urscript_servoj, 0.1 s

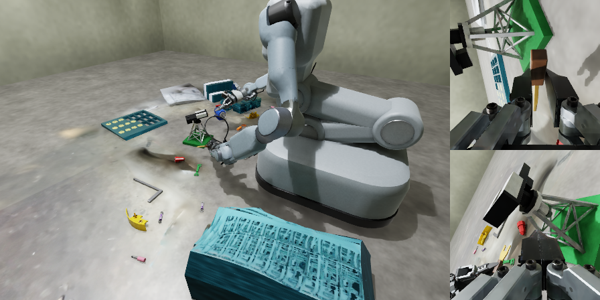R joints -52 51 -6 65 63 -20 -50, 457 -120 178, 38 88 -29, 45 -45 -77, 0. L joints 86 -58 -8 -80 81 -12 -22, 345 152 86, 74 -55 -39, -29 26 -92, 13. Camera -277 1069 770, 41 -73 -54, -87 -49 1
servoj([-0.9042, 0.8902, -0.1013, 1.1358, 1.1069, -0.3476, -0.8807]) # right
rq_move(255) # right
servoj([1.5021, -1.0131, -0.1413, -1.3896, 1.4121, -0.2084, -0.3867]) # left
rq_move(223) # left

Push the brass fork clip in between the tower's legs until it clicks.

servoj([1.4368, -1.0278, -0.0829, -1.3164, 1.4168, -0.2214, -0.4676]) # left
rq_move(255) # left
